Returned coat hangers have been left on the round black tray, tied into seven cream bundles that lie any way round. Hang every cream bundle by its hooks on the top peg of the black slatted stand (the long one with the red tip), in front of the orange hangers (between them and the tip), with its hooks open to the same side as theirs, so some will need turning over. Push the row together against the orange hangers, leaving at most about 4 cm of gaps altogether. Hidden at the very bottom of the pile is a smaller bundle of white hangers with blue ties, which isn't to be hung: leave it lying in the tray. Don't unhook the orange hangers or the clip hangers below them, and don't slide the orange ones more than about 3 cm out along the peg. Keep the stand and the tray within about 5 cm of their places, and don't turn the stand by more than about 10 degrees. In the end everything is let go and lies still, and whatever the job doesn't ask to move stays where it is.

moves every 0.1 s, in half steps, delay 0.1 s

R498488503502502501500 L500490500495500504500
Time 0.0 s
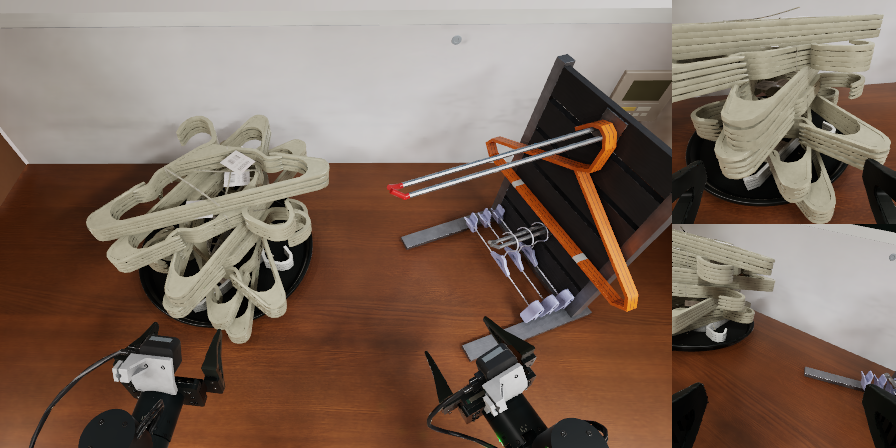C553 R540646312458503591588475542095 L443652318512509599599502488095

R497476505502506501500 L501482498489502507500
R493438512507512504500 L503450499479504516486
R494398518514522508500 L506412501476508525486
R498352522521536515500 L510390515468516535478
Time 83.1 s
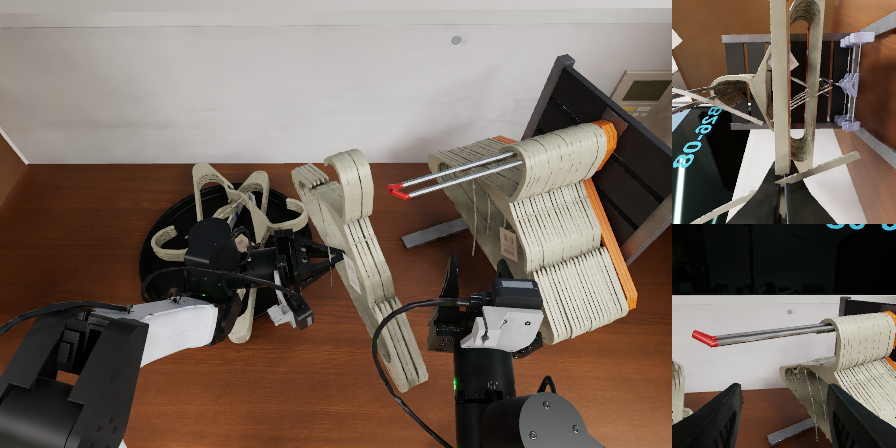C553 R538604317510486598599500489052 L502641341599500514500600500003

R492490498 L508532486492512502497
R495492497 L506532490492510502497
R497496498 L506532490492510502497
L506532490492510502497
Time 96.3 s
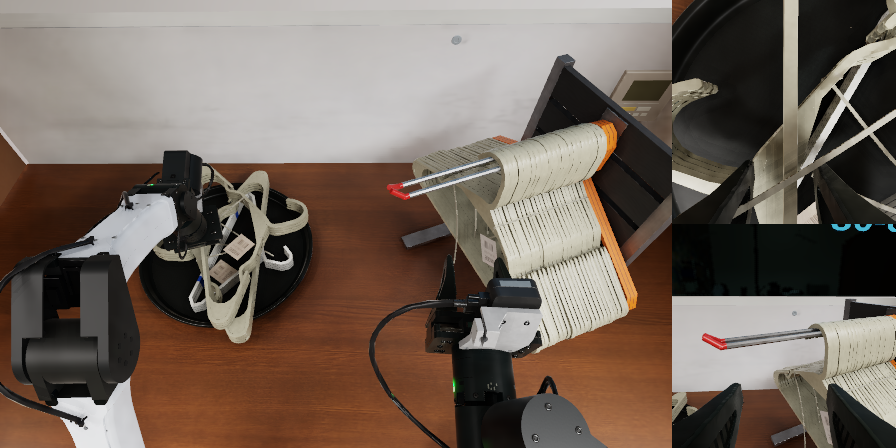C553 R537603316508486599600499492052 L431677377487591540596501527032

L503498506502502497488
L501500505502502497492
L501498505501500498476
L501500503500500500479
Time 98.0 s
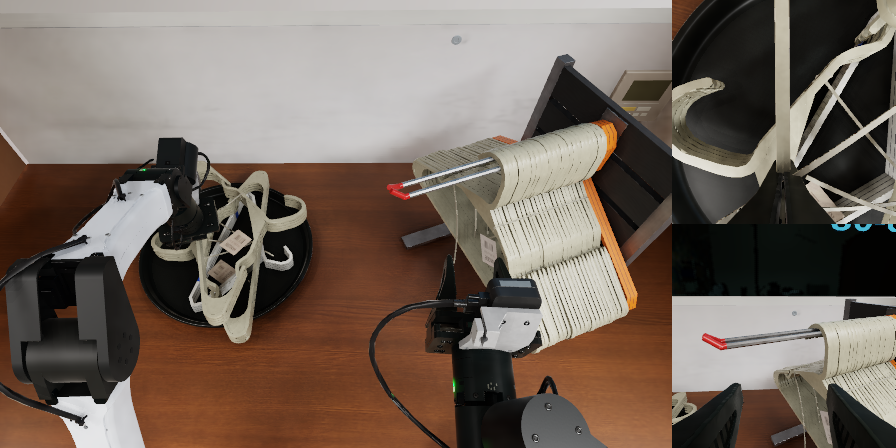C553 R537603316508486599600499492052 L431672377489593536596501526003

L501458514512500500498
L501458514512500500498
L501458514512500500498
L500460512511500502498
L500466507509500501498
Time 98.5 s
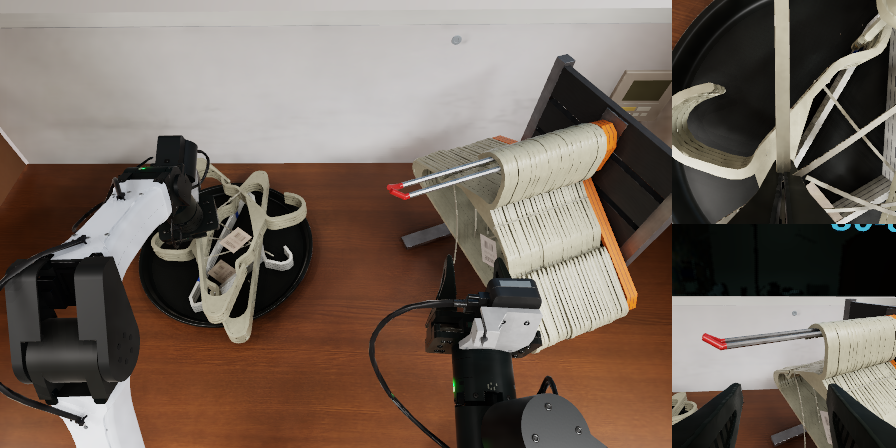C553 R537603316508486599600499492052 L431671378489592538596500526003

L500472504507500500498
L501476503506500501498
L501480503
L502488501
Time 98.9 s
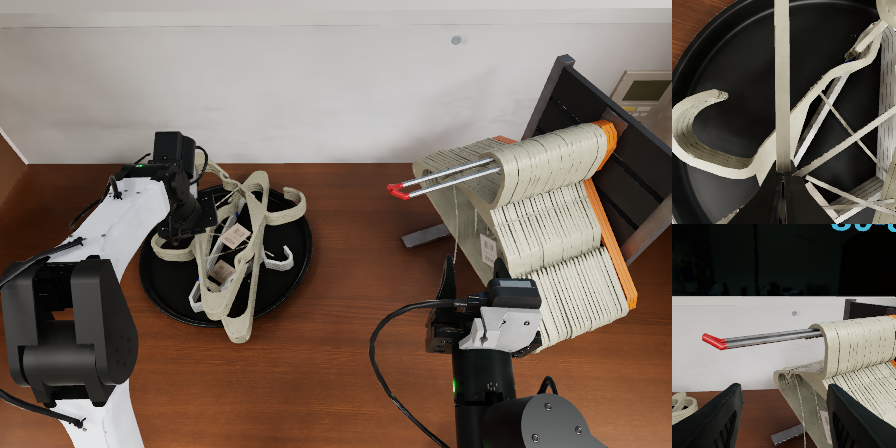C553 R537603316508486599600499492052 L431668378489591540596500526003

hold
hold
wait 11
L506494494506498494498
L516484489511496490498
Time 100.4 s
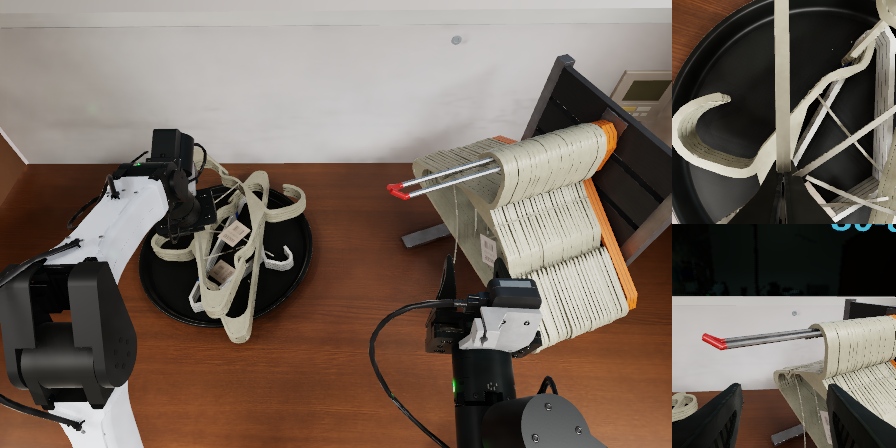C553 R537603316508486599600499492052 L431667379489591541596499526003

L544470472522490474498
L572464456529486459498
L612470440536482435498
L641480430537482417498
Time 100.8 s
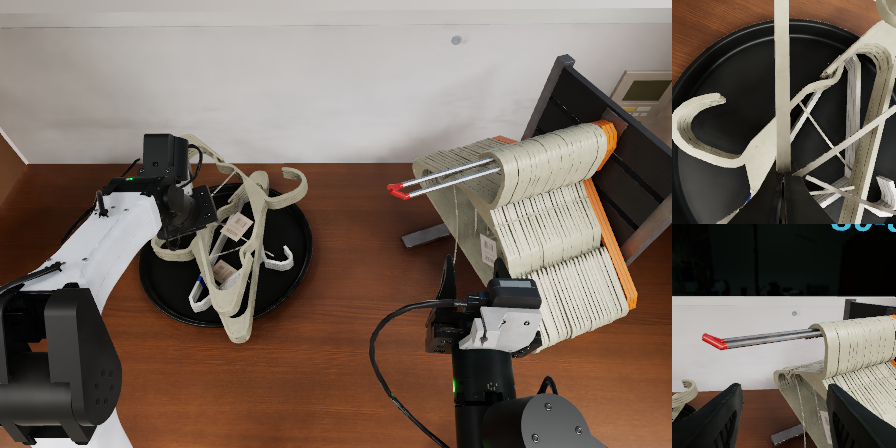C553 R537603316508486599600499492052 L435659376495582557594485531003

L656496420530484402498
L659508415520490391498
L654510407510498388498
L649508400506508387498
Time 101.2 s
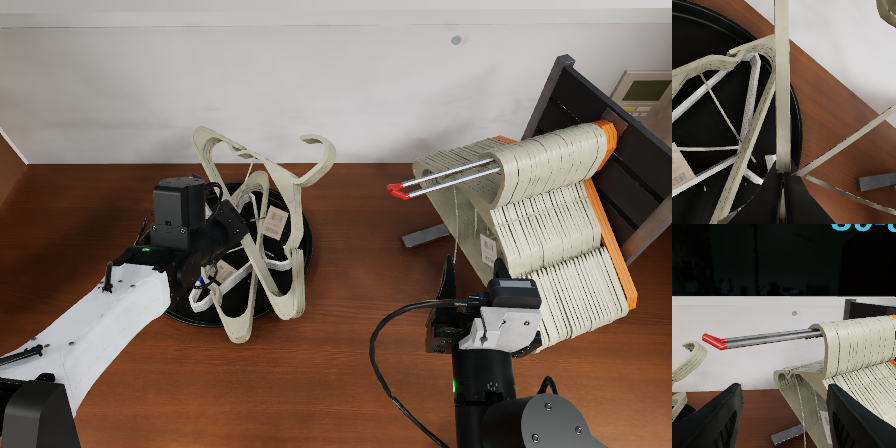C553 R537603316508486599600499492052 L458651367523558579574437525003

L645500395501518396498
L640498392498526404498
L637502393496532419498
L633508395495534434498
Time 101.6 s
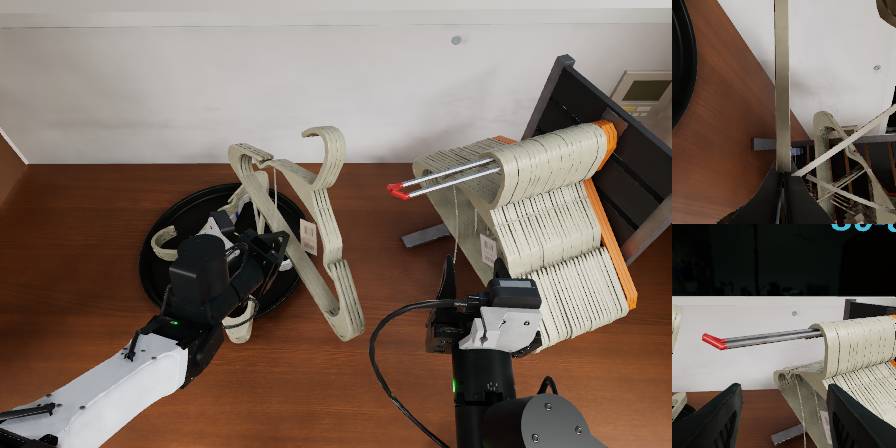C553 R537603316508486599600499492052 L484642351555519581527404504003

L622520407492532451498
L608534422490526466498
L574554449485514482498
L547560467483506493498
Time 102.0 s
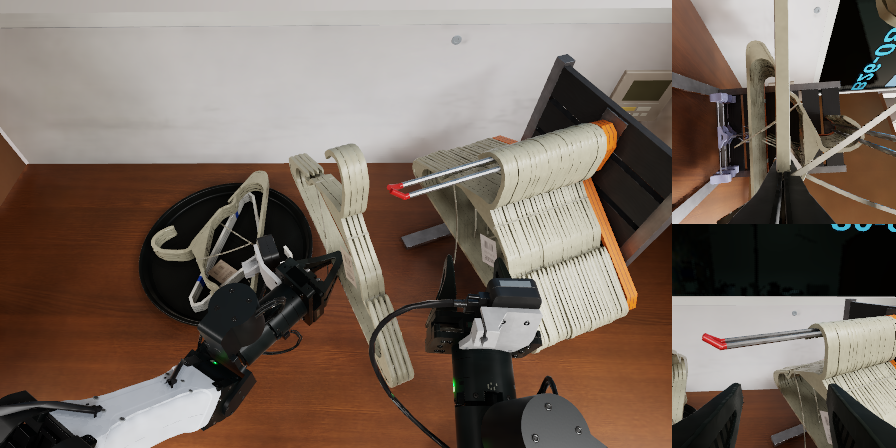C553 R537603316508486599600499492052 L502637338571499570503400496003

L518552485487498499498
L504546493490498501498
L498546496491498504498
L498546496491498507498
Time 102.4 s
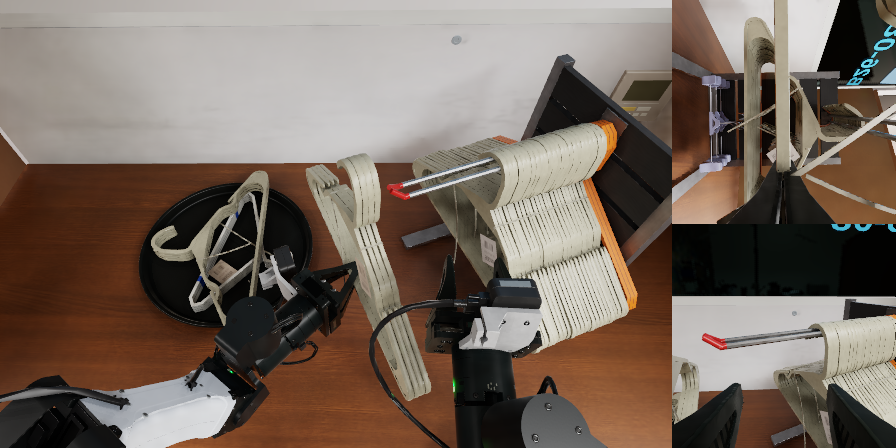C553 R537603316508486599600499492052 L507639336572498570498400499003

L499546495491500507498
L500546496491500507498
L501538494494502506498
L502520497
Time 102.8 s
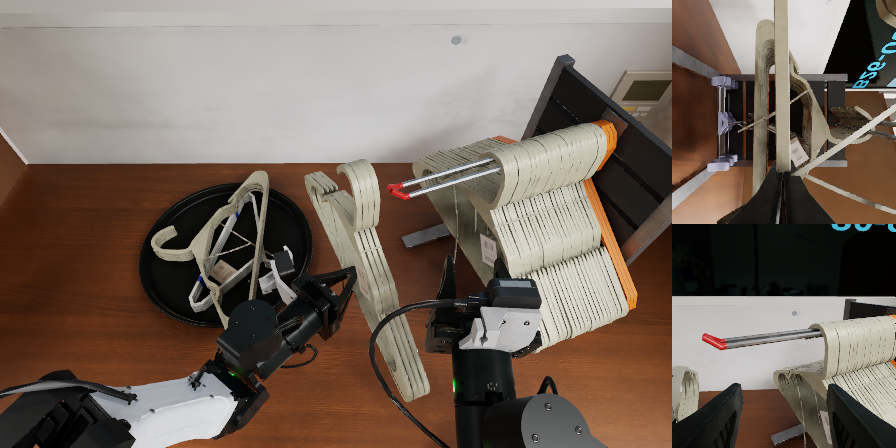C553 R537603316508486599600499492052 L506643336571501570500400502003

L501506498
hold
hold
L505502499
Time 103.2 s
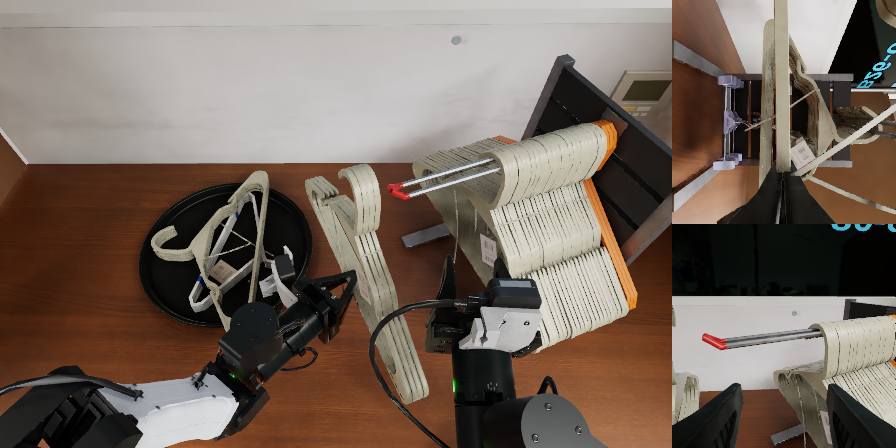C553 R537603316508486599600499492052 L506644336571502570500400502003

L510504499
L526504504501500498498
L538502511
L556496523
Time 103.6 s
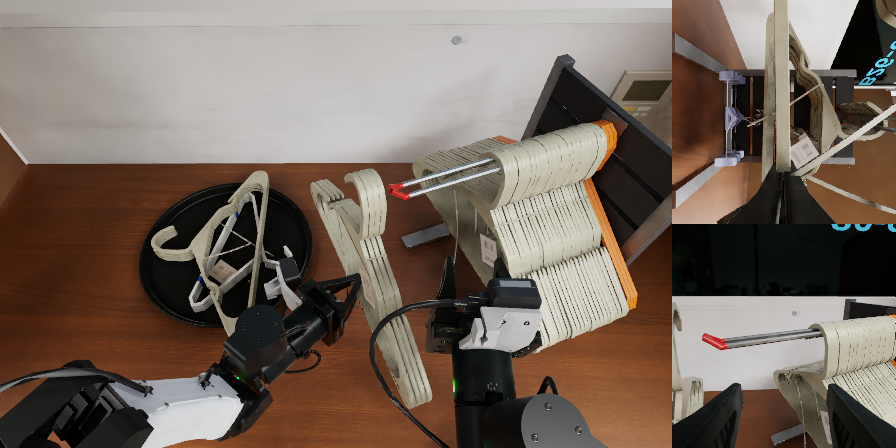C553 R537603316508486599600499492052 L509647334573503569501400503003

L569480536505496496498
L580470545507496492498
L585474550506494494498
L583480551505494496498
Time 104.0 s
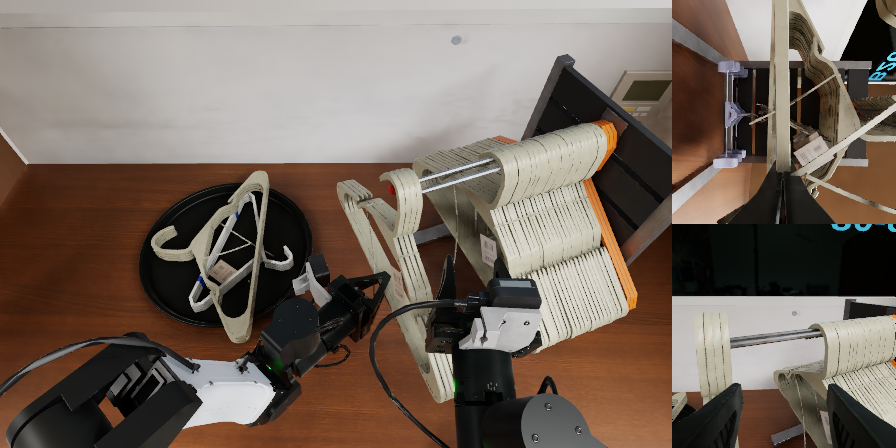C553 R537603316508486599600499492052 L520649338573504568502400503003

L579484551503494495498
L569488548503494495498
L563490546502494497498
L556490540502494497498
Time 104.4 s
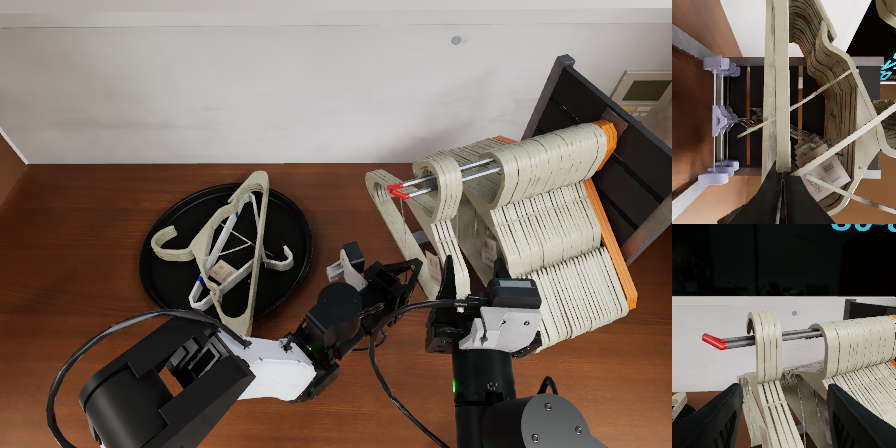C553 R537603316508486599600499492052 L533650344573503568501400503003

L551488535503496495498
L547492530503496495498
L545498526
L542500523
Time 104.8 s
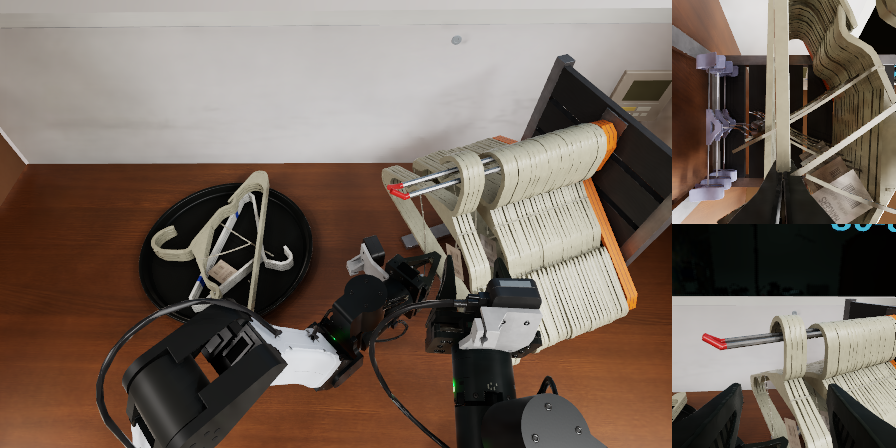C553 R537603316508486599600499492052 L542652348572502569501400502003

L540500519
L537496517
L534494518
L526490515
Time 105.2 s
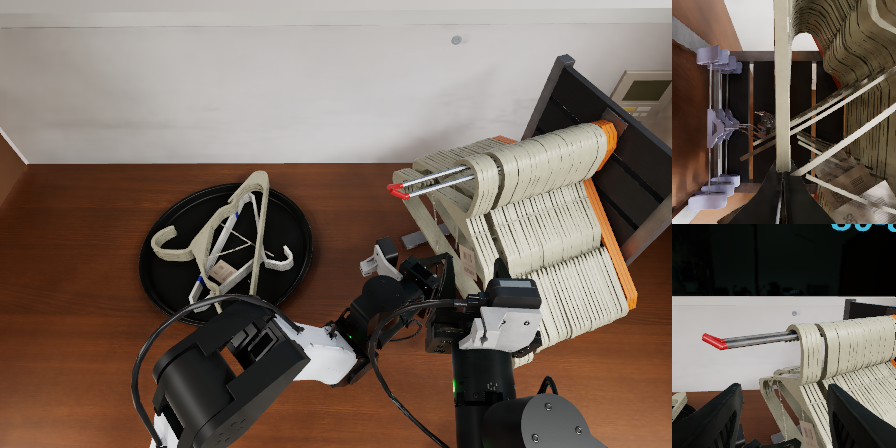C553 R537603316508486599600499492052 L547655350572502569501400502003

L522488513
L516486509
L514486508
L512488507
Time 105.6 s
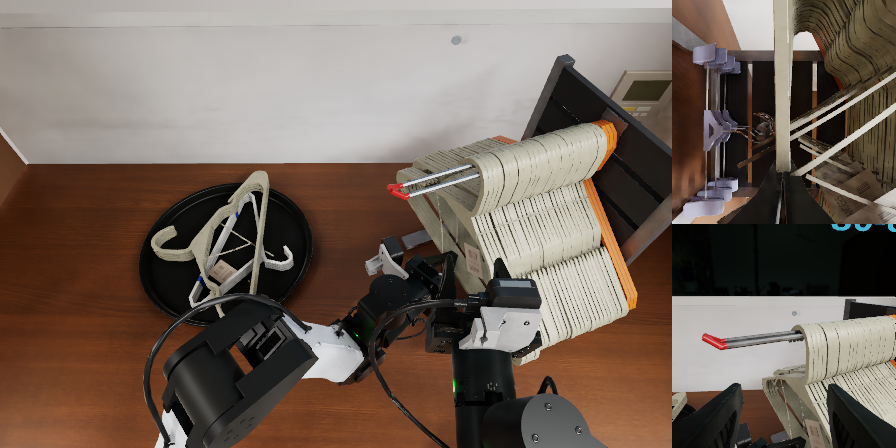C553 R537603316508486599600499492052 L549656351572502570500400502003

L512488507
L510488506
L510488506
L508488507
L504488505
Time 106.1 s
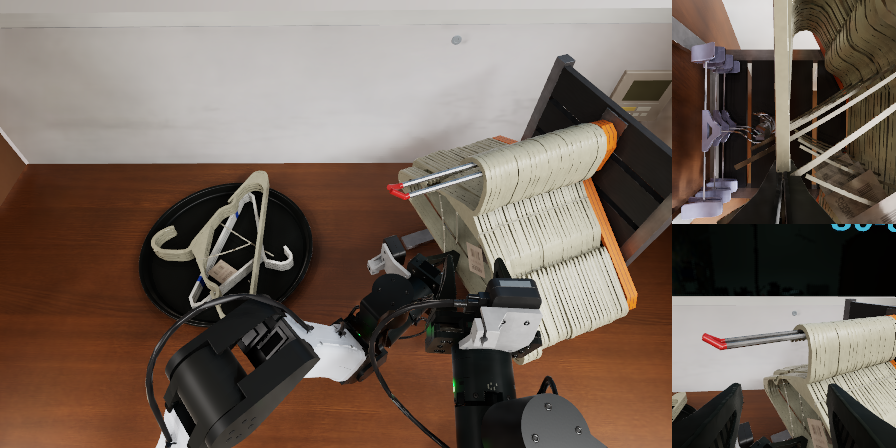C553 R537603316508486599600499492052 L550655351572502570500400502003

L500492504
L498496503
hold
hold
L499494502500500500540
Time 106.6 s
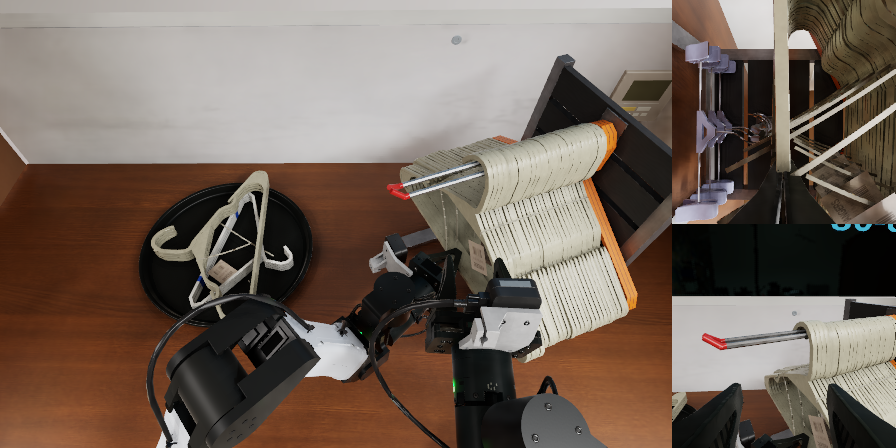C553 R537603316508486599600499492052 L550654351572501570500400502003

L499490502500500500540
L497492501500500500540
L495502497499500502525
L487504490498500503516
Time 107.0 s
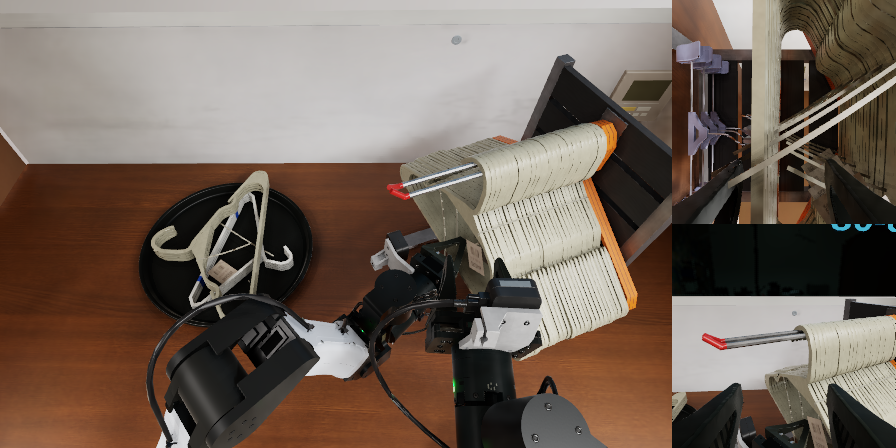C553 R537603316508486599600499492052 L551653352572500570499400501055

L481504484
L462504466
L444506449
L425504438500498504500
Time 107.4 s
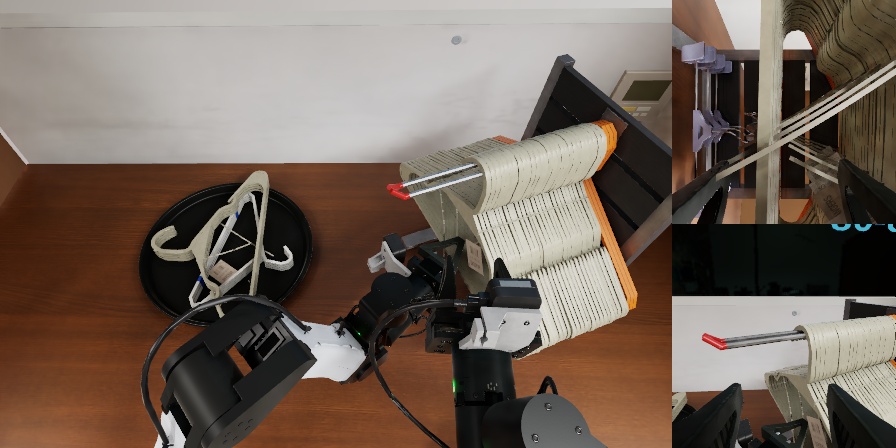C553 R537603316508486599600499492052 L549653350572500570499400501065

L417506433499498509500
L399514455503490527500
L385518479510484543500
L362524514516478567496
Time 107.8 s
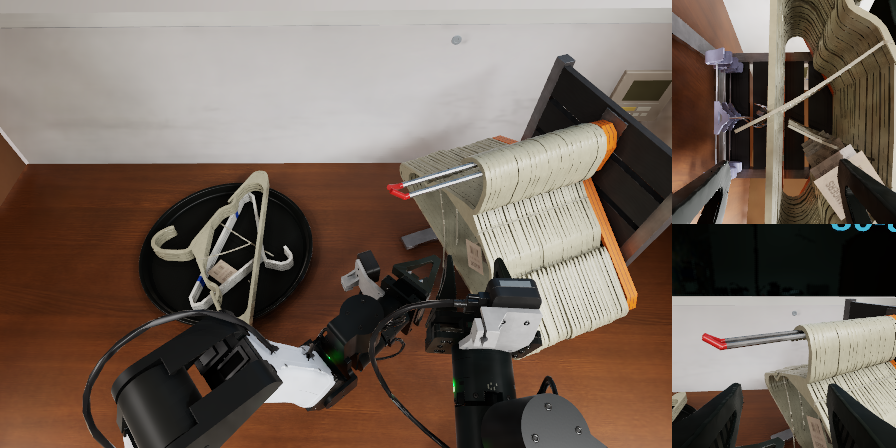C553 R537603316508486599600499492052 L537652341570504571504400501065

L340532543520472588500
L325532553523474604493
L323528549522480613494
L320522543516490619492
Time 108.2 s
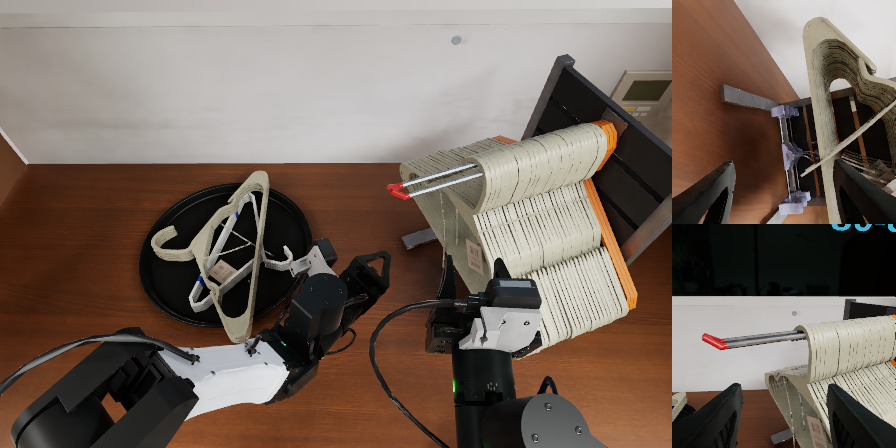C553 R537603316508486599600499492052 L513656348553528580546411500058

L319518540510496622495
L323498540501506617500
L331478542495512611500
L345472534488518595500
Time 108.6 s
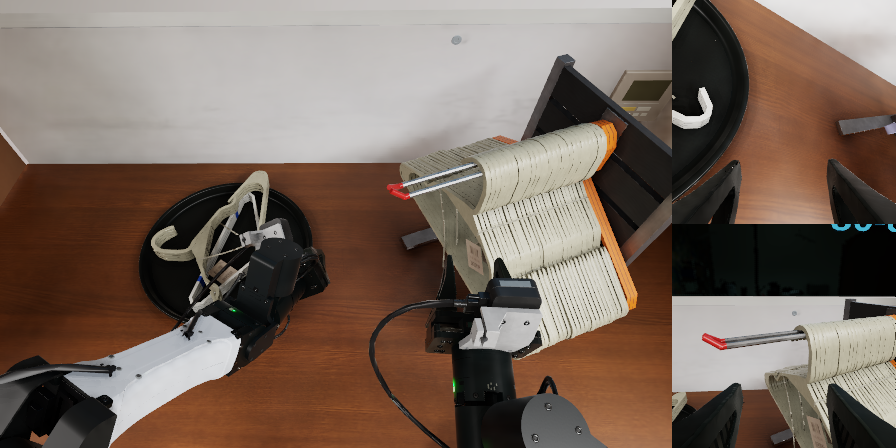C553 R537603316508486599600499492052 L483661355524557579589455506052

L362476526483522580500
L397484514484520558500
L429492510488520540500
L465502500491516523500
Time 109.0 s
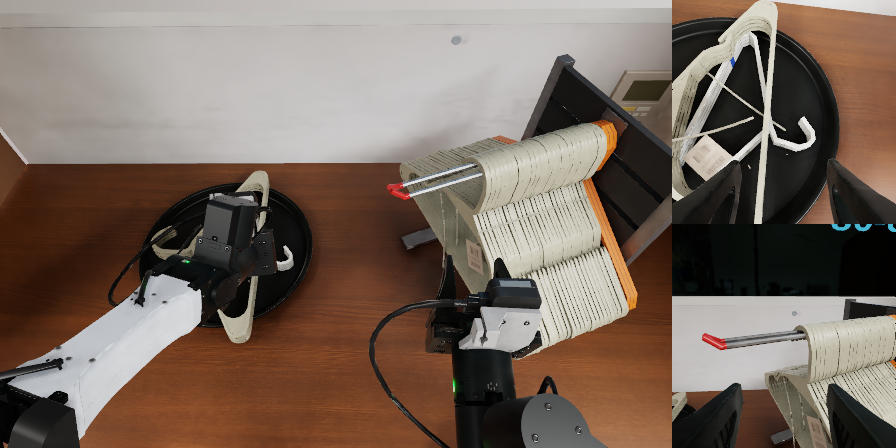C553 R537603316508486599600499492052 L462657360504570572600492503052

L482512494492512514500
L492516493493508508500
L495518492494504503500
L495516492494504503500
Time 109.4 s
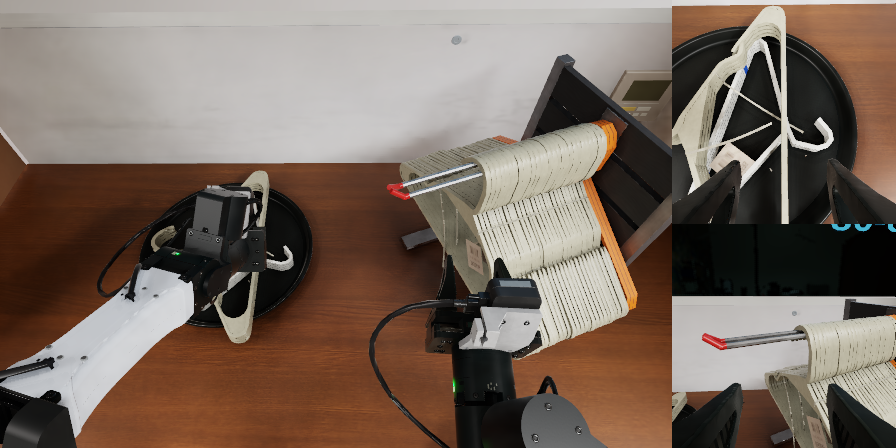C553 R537603316508486599600499492052 L459656360502571571600499498052

L495516492495502501500
L496514495
L499514495
L499514495
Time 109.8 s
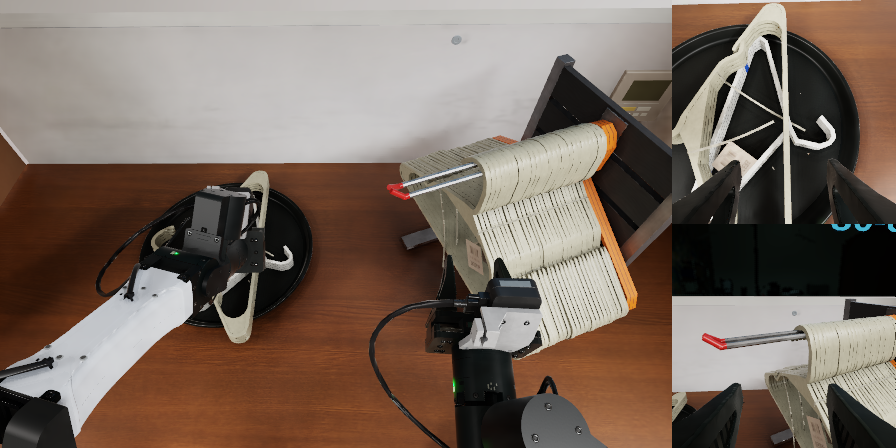C553 R537603316508486599600499492052 L458656360502571570600500498052

L499512495
L499512495
L499510495
L499512495
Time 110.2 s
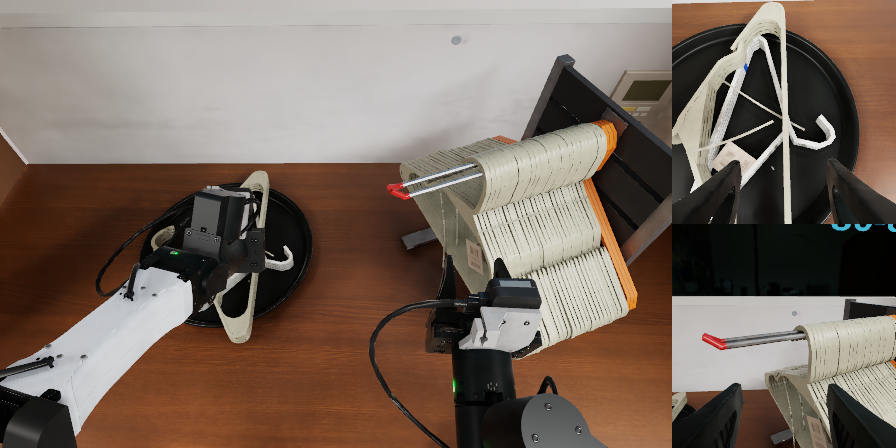C553 R537603316508486599600499492052 L459657360502571570600500497052

L499510495
L499508497
hold
hold
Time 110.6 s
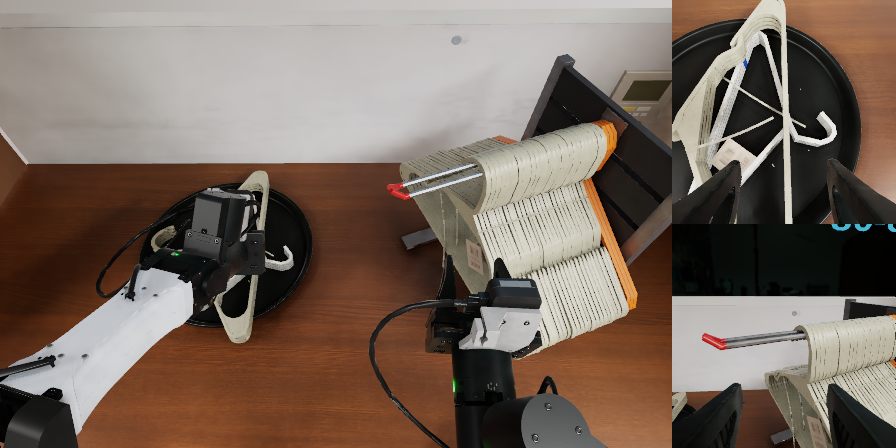C553 R537603316508486599600499492052 L458658360502572569600500497052

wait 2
L500512504496500500500
L502522508491500499500
L505548519485500498500
L507558532481498496500
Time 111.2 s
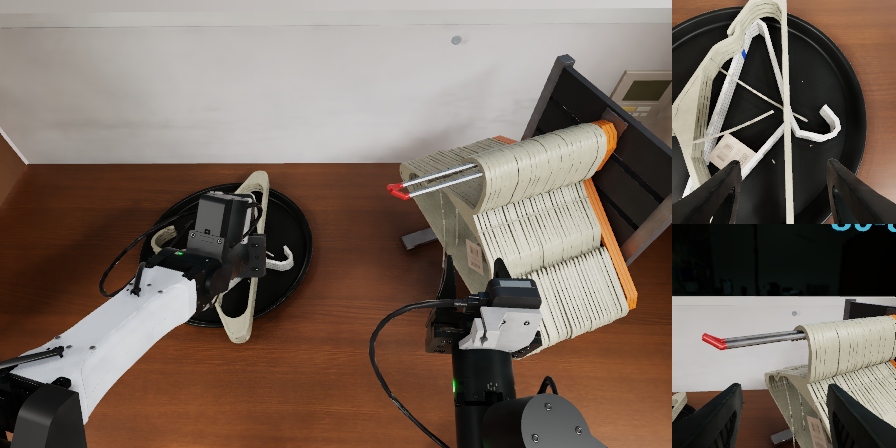C553 R537603316508486599600499492052 L458663359501576566600501497052

L508564542485498494500
L510564546490496494500
L510550543497496494500
L510536543502496492500
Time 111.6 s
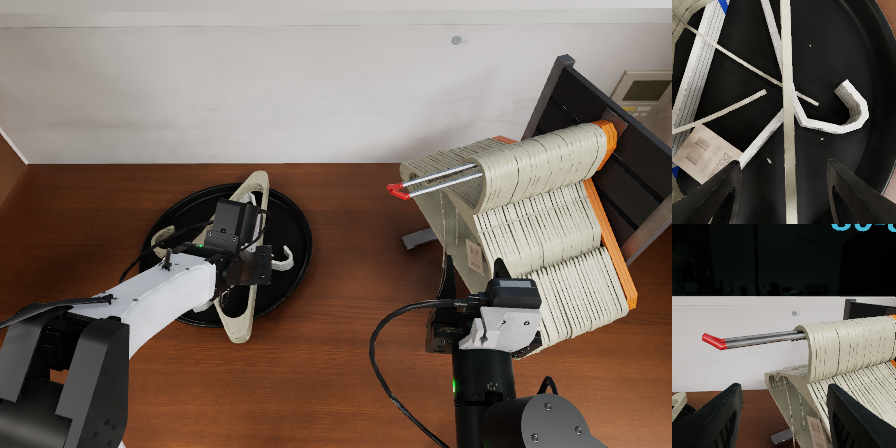C553 R537603316508486599600499492052 L458679362500584554600501497052

L508512537507498492500
L507500532509498493500
L507488527508498495491
L506486522508498495491
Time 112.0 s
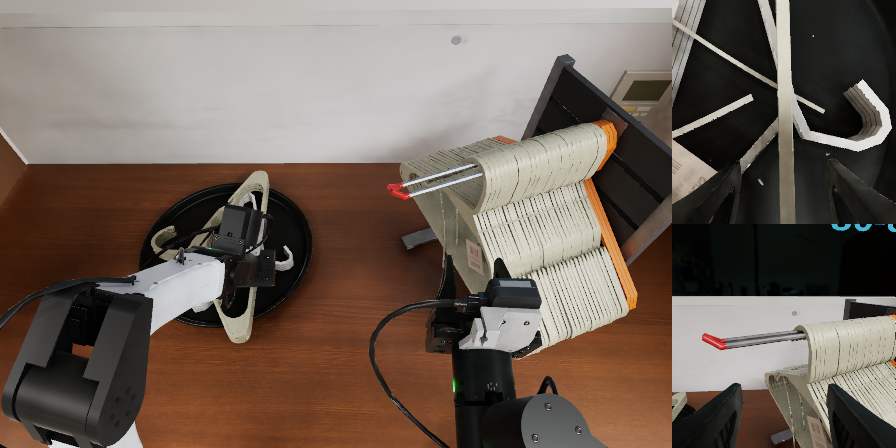C553 R537603316508486599600499492052 L459685365501584554600500497050

L506484522506498497488
L504482521506498497492
L504482521506498497488
L504482521506498497491
